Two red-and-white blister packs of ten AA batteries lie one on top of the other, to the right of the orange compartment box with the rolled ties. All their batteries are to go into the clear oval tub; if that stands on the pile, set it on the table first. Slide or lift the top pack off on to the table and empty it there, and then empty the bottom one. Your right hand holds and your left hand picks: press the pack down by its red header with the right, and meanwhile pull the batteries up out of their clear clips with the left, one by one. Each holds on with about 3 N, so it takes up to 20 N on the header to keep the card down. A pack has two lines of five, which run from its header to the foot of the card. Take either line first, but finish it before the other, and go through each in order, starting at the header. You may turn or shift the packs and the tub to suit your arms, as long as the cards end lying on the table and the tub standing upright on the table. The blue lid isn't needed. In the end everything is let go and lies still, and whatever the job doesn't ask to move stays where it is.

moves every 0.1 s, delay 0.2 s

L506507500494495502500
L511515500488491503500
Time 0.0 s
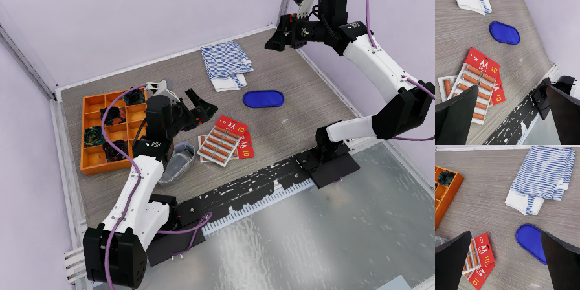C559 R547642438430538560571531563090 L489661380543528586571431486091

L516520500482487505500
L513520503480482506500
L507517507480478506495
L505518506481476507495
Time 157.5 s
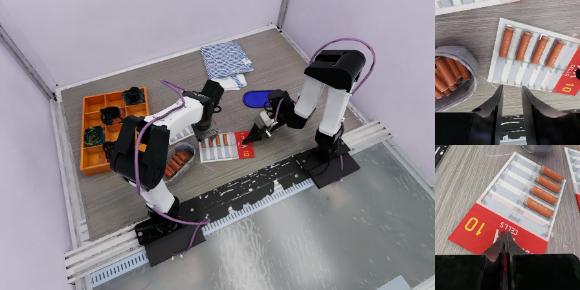C559 R524713380415526454448475582000 L493701379494594533594494534022

R532544487486508473500 L538507527500515498500
R532544487486508473500 L534505523500513498500
R532544487486508473500 L530503518500512498500
R532544487486508473500 L526501515500510497500
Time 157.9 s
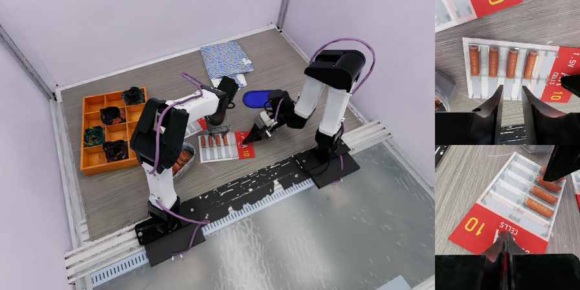C559 R524713380415526454448475582000 L502706386497595532598496521022

R532544487486508473500 L521500511500508497500
R532544486486508473500 L515502506499505497500
R532544487486508473500 L510503503499503498500
R531544487486508473500 L509505502498503498500
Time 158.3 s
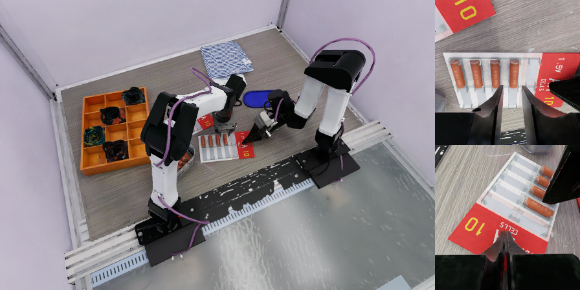C559 R524713380415526454448475582000 L507708389498595531599497514022

R531544487486508473500 L508505502498502498500
R532544487486508473500 L508506502498502498500
R532544487486508473500 L508505502498502498500
R532544487486508473500 L509502503499502497500
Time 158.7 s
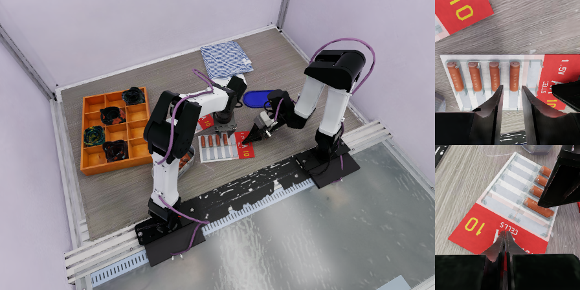C559 R524713380415526454448475582000 L506711388497596529599499514022

R532544487486508473500 L509499503500502497500
R532544487486508473500 L509496504501501497500
R532544487486508473500 L509495504501501496500
R532544487486508473500 L509495504501501496500
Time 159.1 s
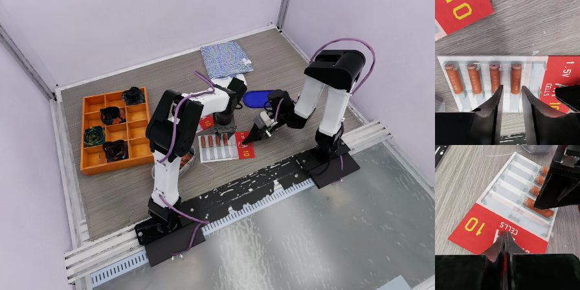C559 R524713380415526454448475582000 L506712388496596527599500513022

R532544487486508473500 L509495505501501496500
R532544487486508473500 L508496505501501497500
R532544487486508473500 L507497504
R532544487486508473500 L504499501
R532544487486508473500 L501502499
R532544487486508473500 L499502498
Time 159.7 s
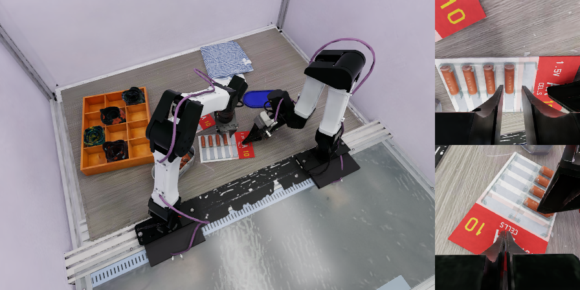C559 R524713380415526454448475582000 L509710389499596529599497512022

R532544487486508473500 L499502499
R532544487486508473500
R531544487486508473500
R532544487486508473500
R532544487486508473500
R532544487486508473500
R532544487486508473500 L497507498498500501500
R532544487486508473500 L495514496496500502500
R532544487486508473500 L495519495495500503500
R532544487486508473500 L495521494495500503500
